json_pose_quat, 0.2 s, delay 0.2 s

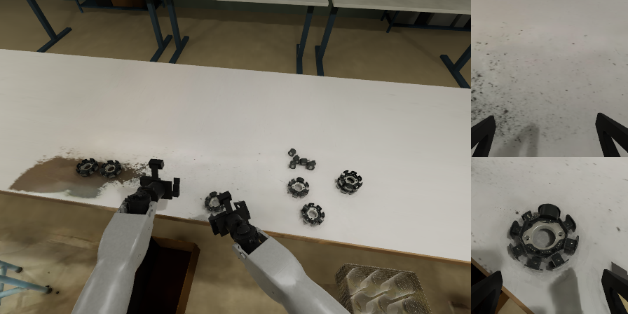R 507 105 51, 70 37 -62, 46 -89 -1, 89. L 612 322 90, 79 -8 -61, -10 -99 1, 89. Base. Head 0 53. Camera 158 58 836, 60 1 -80, 1 -100 -1
{"right": {"position": [0.507, 0.105, 0.051], "rotation": [0.106, -0.874, -0.213, -0.423], "gripper": 0.089}, "left": {"position": [0.612, 0.322, 0.090], "rotation": [0.026, 0.897, -0.043, 0.439], "gripper": 0.089}, "base": [0.000, 0.000, 0.000], "head": [0.000, 0.917]}

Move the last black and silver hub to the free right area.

{"right": {"position": [0.514, 0.111, 0.037], "rotation": [0.103, -0.875, -0.212, -0.423], "gripper": 0.090}, "left": {"gripper": 0.090}}
